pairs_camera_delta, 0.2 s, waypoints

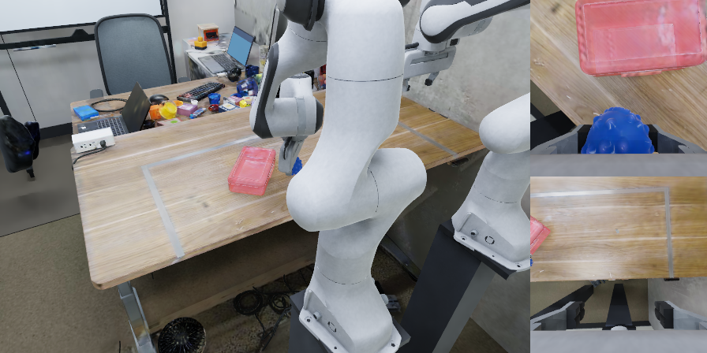R 452 -273 1066, 0 80 60, 89 -27 36, 78. L 81 -34 1104, 0 81 59, 29 -56 78, 54. Camera 727, 0 -80 -59

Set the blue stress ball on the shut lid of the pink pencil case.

L: position x=-36 y=-52 z=-13 rotation rx=+0.6 ry=-0.2 rz=-0.1 grip=-4
